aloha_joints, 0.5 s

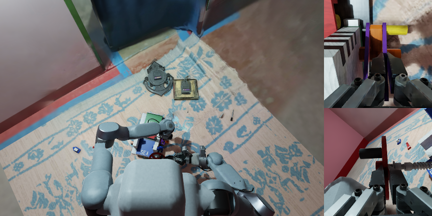R joints -79 46 0 90 48 -7 -63, 203 -38 252, 6 99 -13, 70 -13 -70, 7. L joints 9 -81 73 -69 -135 28 -60, 358 -44 71, -3 1 -100, -23 -97 0, 5. Camera 48 -24 1555, 35 0 -94, 0 -100 0
[0.160, -1.413, 1.273, -1.211, -2.363, 0.482, -1.045, 0.05, -1.380, 0.801, 0.004, 1.564, 0.846, -0.116, -1.096, 0.07]

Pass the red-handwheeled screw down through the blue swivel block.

[0.160, -1.413, 1.273, -1.211, -2.363, 0.482, -1.045, 0.00, -1.354, 0.815, -0.003, 1.526, 0.842, -0.115, -1.116, 0.00]
